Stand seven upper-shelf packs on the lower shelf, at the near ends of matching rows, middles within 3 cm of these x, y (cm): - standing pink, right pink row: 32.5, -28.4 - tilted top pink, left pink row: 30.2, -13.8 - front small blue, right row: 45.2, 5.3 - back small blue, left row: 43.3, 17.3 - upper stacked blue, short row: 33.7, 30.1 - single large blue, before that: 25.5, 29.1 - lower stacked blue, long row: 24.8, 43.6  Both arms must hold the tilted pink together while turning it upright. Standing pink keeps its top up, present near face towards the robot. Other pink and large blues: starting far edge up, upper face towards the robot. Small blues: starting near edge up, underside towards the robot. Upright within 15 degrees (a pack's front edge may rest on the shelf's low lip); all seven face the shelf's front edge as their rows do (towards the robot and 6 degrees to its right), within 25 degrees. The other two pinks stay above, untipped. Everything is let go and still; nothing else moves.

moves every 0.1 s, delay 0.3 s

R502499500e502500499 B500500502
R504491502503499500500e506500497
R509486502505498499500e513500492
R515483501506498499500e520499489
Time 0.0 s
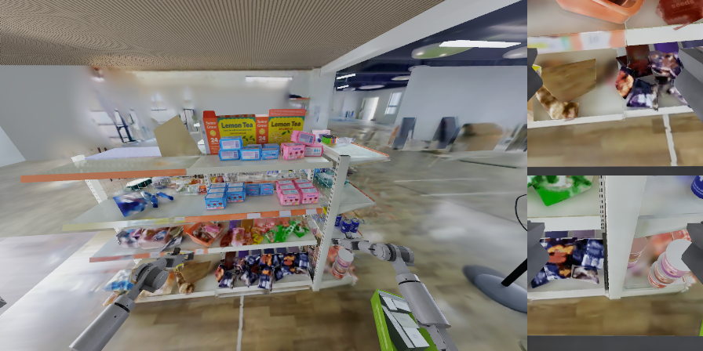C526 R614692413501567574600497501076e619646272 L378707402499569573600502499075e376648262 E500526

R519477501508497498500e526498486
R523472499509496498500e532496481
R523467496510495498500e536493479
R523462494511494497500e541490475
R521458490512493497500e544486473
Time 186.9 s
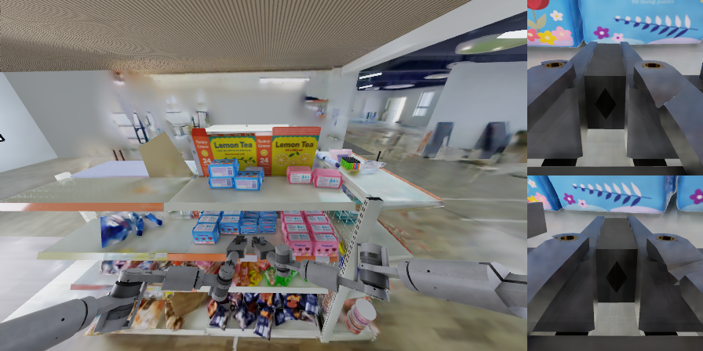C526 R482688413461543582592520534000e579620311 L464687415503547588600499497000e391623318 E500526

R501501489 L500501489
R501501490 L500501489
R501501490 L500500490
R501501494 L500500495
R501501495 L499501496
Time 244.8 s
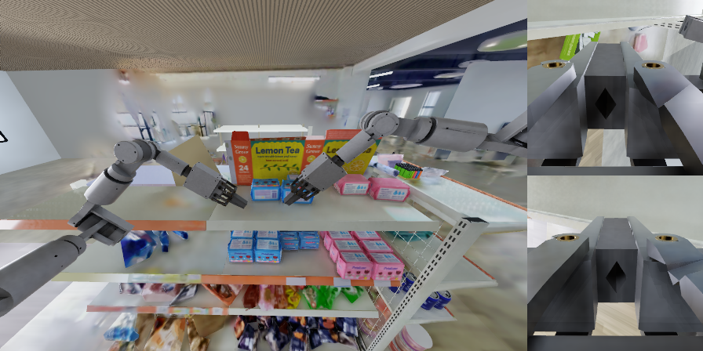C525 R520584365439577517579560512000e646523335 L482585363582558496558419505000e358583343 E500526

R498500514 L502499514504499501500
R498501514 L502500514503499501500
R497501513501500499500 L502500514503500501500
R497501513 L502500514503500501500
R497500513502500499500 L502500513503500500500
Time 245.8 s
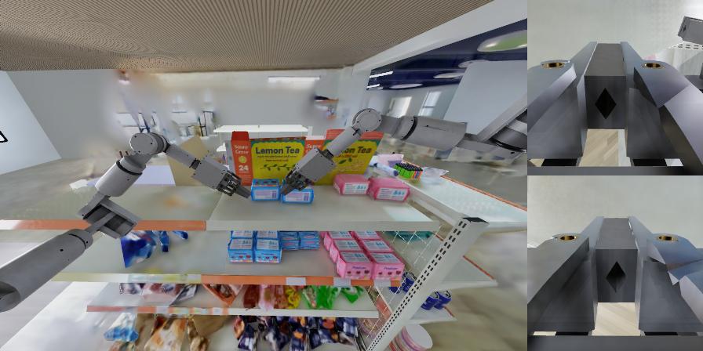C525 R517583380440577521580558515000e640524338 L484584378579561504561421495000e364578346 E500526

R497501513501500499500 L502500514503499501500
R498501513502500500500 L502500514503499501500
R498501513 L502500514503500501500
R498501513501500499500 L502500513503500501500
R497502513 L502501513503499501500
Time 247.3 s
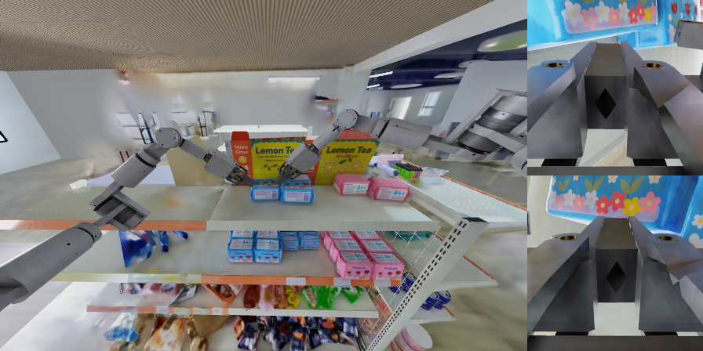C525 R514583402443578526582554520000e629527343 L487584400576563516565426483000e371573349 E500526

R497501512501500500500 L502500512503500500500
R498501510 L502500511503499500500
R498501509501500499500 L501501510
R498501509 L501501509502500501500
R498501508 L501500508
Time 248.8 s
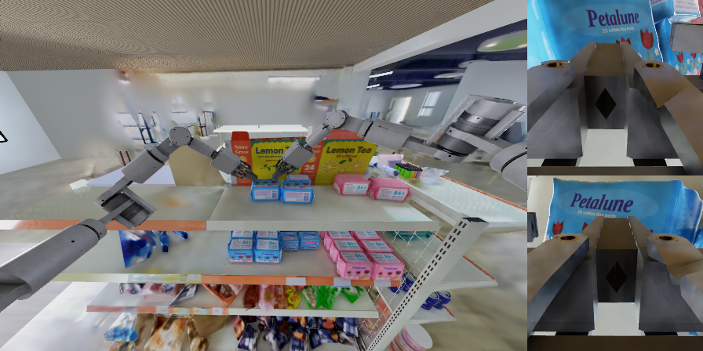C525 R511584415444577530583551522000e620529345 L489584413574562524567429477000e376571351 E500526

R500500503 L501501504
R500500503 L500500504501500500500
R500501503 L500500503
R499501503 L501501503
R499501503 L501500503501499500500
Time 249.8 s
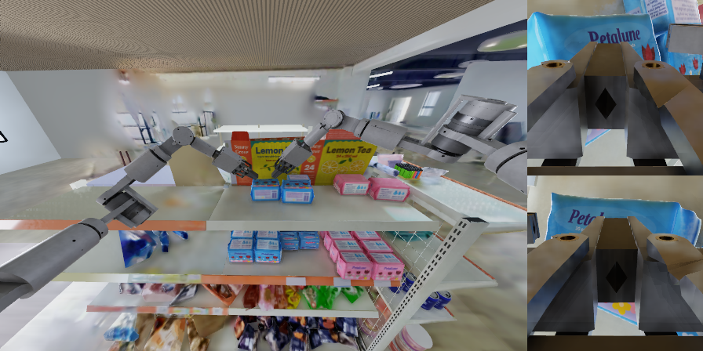C525 R511584418445577531583550522000e617530346 L489584417574562526568431475000e378570351 E500526

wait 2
R500507500 L500506500501500500500
R500513500 L500511500
R500514500 L501514500
R501514500 L501515500500501501500
R501511499 L500511500
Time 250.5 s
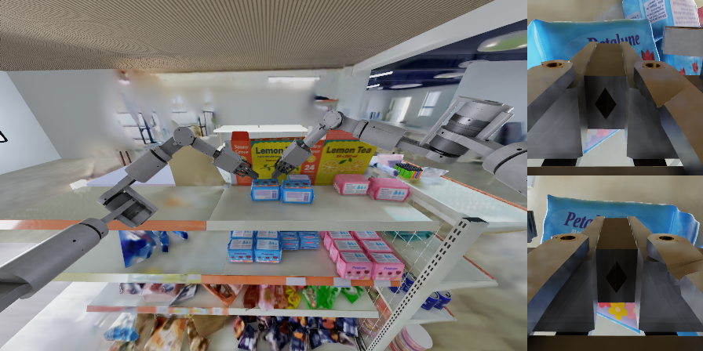C525 R510586419445577531583551522000e617531346 L490585417574562527567431475000e378571351 E500526

R500505494 L500504495
R501501488501501500500 L500501488
R501500486 L500501487
R501500487 L500502487500501500500
R501501487 L500501487
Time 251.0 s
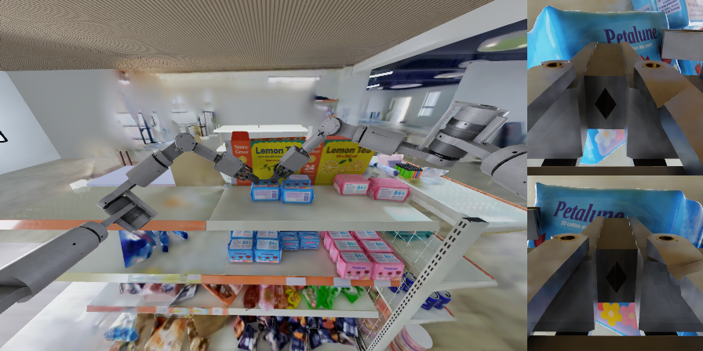C525 R509589415444577532583551523000e620532346 L490588414574562527567431473000e376574350 E500526

R501500487500501500500 L500501486
R501500487 L499501487
R501500487 L499501488500501500500
R500500487 L499501487
R499500487 L499501487
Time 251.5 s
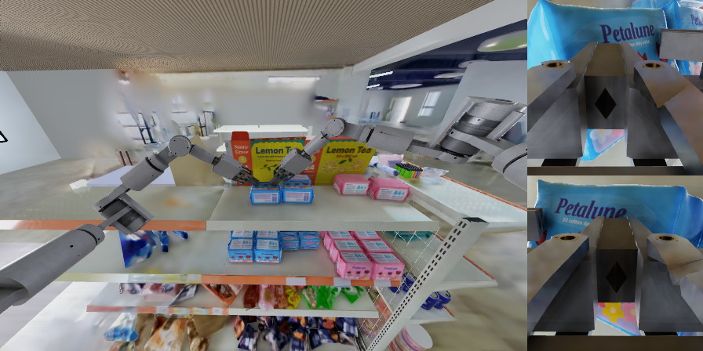C525 R509589408445577533583551522000e623529345 L490589408574562526567431473000e373576349 E500526

R499501487500501500500 L498501487
R499501487 L498501487500501500500
R499500486 L498501487
R499500486 L498501487
R499500487500501500500 L498500487
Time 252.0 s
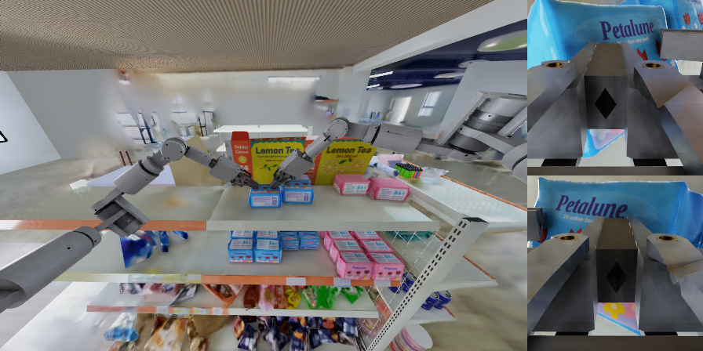C525 R508589401445577533583551522000e626527343 L490588401575561525566431472000e370577348 E500526

R499500487 L499501487
R496500489 L495501488
R493501490 L491501490
R491501490 L490501491
R491500490 L490501490
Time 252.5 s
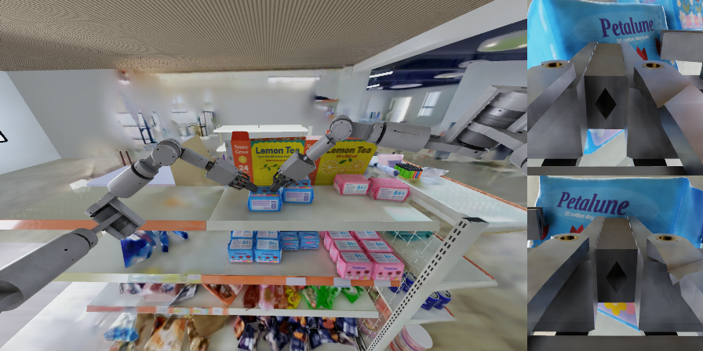C525 R508589394445577534584551520000e627524342 L488588394575561525566431471000e367579347 E500526

R490500490 L490502489
R490501490 L490502490
R490501489 L490501490
R492500491 L492501492
R496494496 L496495496499501500500
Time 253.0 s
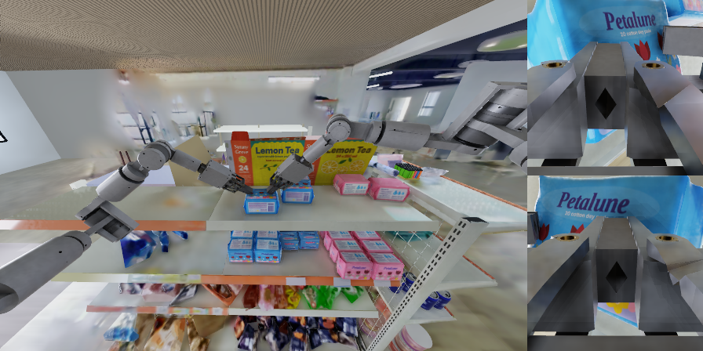C525 R503589390445577534584551520000e624522342 L483588389575561525566431471000e362580345 E500526

R500489499 L499489499
R501487500 L499487500
R503490501498500500500 L497490500497500500500
R506493500497500500500 L494494500493500500500
R509497500496501500500 L492498501491500499500
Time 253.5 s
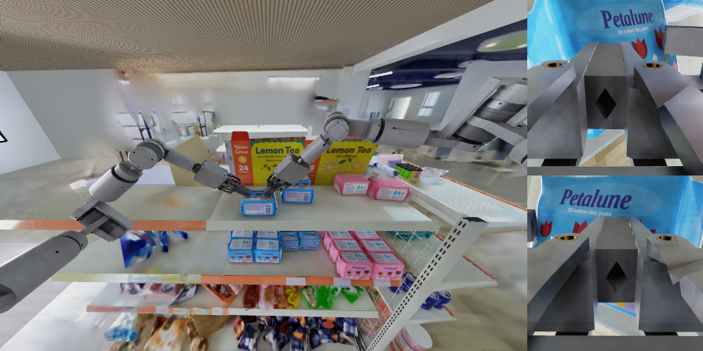C525 R502586386446577533584550520000e623521342 L480586386575563523567431472000e360578345 E500526

R510500501495501500500 L491501501490500499500
R509501501495500500500 L492502500491500500500
R508501500496500500500 L493501499492500500500
R507501500497500500500 L494501499493500499500
R507501500497500500500 L494501500493500499500
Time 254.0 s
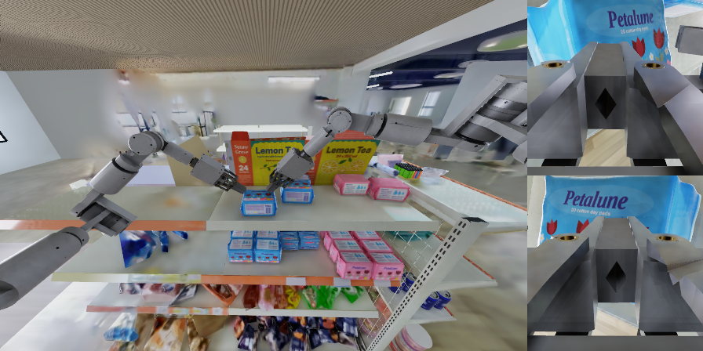C525 R505585386446580527584551517000e624521341 L477585386575565514566427483000e360576346 E500526

R506501500497500500500 L494501500494500500500
R503500501 L497501500497500500500
R503500500498501500500 L497501500497500500500
R504501500497500500500 L496501500495500499500
R505501500 L496501500495500499500
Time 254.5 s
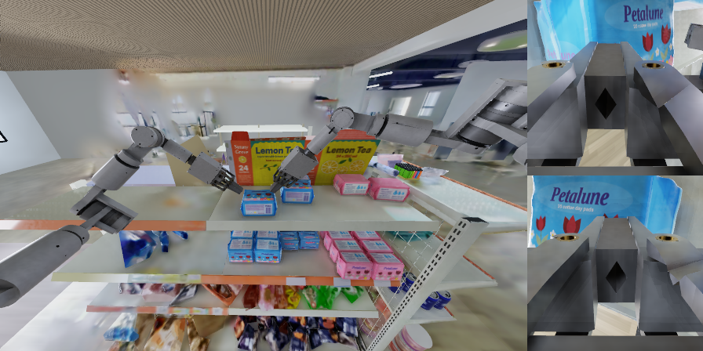C525 R508585386446581524584552514000e626522342 L474585386575566507566425491000e360575346 E500526

R504501500498501500500 L497501500496500500500
R504500500 L497501500496500500500
R503500499498500500500 L497500500497500500500
R503501500 L497501500497501500500
R502501500
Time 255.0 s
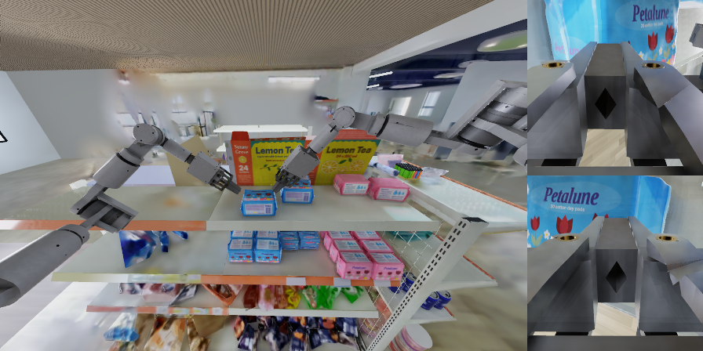C525 R510585386446582521584552512000e627523342 L471586387576565501565424498000e361574346 E500526

R502500500499500500500 L499500500498500500500
R503500501 L498500500497500500500
R503501501498500500500 L497501500497500499500
R503501500 L497501500497500499500
R503500499498500500500 L498501500497500500500
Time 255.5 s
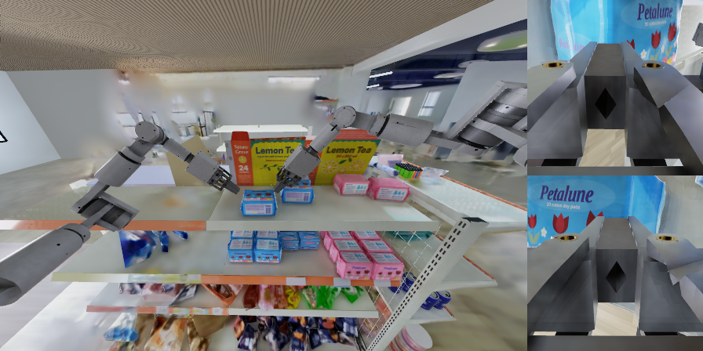C525 R511585386446582519584553511000e627523342 L470586387576565498565424501000e361573347 E500526

R503500500 L497501500497500500500
R503501500 L497501499497500500500
R503501500499500500500 L498501499497500500500
hold
hold
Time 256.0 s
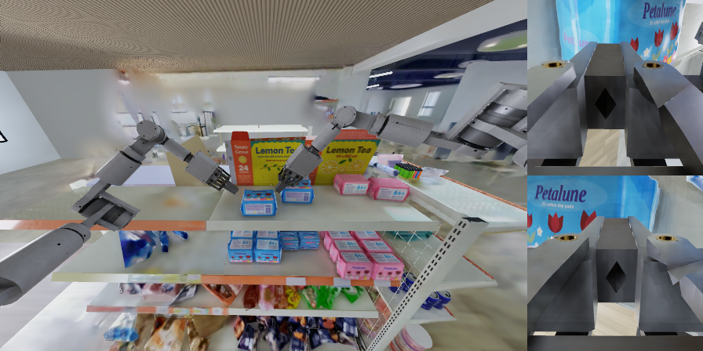C525 R513585387446583517584553509000e628524342 L469586387576565495565424505000e361573347 E500526

hold
hold
R501502506500499500500 L502502504500499500500
R503504511500498500500 L503504507500497500500
R504505512499498500500 L504505508
R502509507 L502509505
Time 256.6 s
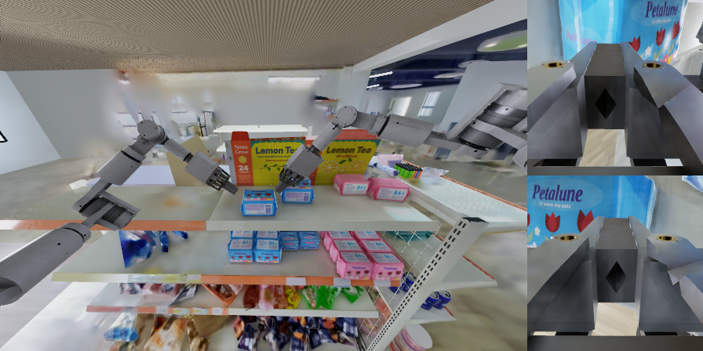C525 R514585388446583516584553510000e628525342 L469586387576565494565424506000e362573347 E500526

R501513502 L501513502
R500515500 L500515501
R501515502 L500515501500499500500
R501515502 L500515501
R501515501 L500515501
